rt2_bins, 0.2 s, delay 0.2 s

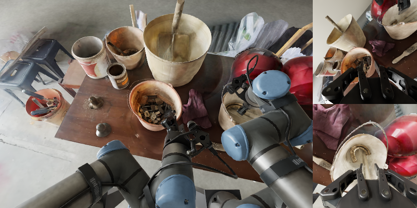R 426 -413 206, 23 -39 -89, 58 -68 45, 41. L 324 -82 262, 73 -15 -66, -58 -66 -49, 39. Camera 151 1 790, 43 -1 -90, 0 -100 0

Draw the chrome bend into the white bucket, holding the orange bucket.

0 128 129 129 128 128 128 136 128 128 128 128 128 128 141
